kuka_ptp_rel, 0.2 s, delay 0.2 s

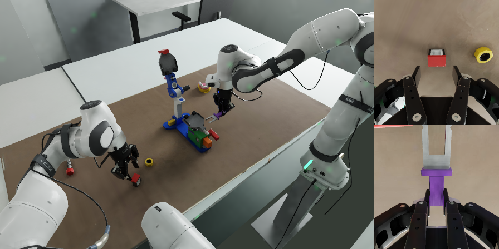R joints 10 -4 24 -132 0 128 -53, 412 -129 104, 0 -3 -100, 100 -4 0, 20. L joints 94 68 -107 -141 50 95 -77, 373 388 79, -21 -14 -97, 55 -84 0, 58. Camera -175 522 868, 57 -42 -70, -59 -81 0

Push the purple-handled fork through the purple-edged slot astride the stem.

R: PTP_REL {A1 0.15, A2 0.84, A3 0.18, A4 0.49, A5 -0.14, A6 0.21, A7 0.32}
R: GRIP(0.0)
L: GRIP(58.4)
